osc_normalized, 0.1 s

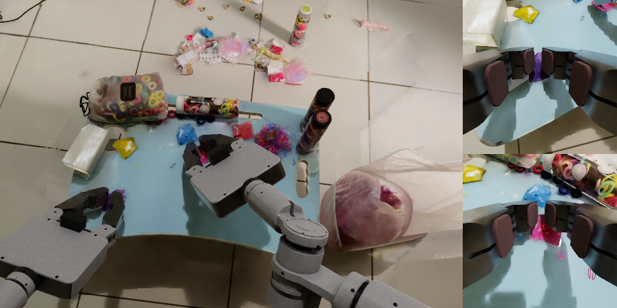R 647 -10 20, 61 36 -70, 51 -86 0, 23. L 522 185 21, 67 -25 -70, -35 -94 0, 22. Base. Camera 277 -34 884, 37 -6 -93, -3 -100 5

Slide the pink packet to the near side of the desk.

[-0.001, -0.005, 0.000, 0.002, 0.003, -0.004, 0.55, -0.038, 0.059, -0.034, 0.016, 0.015, 0.008, 0.51, 0.000, 0.000, 0.001]
